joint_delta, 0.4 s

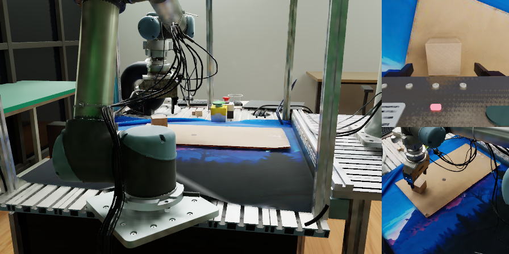R joints 3 -68 84 -106 -90 -18, 625 141 90, 0 0 -100, 36 -93 0, 102. Camera -706 -214 385, 95 16 -25, 17 -99 0

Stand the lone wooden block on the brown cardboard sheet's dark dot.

R501517523460500501499
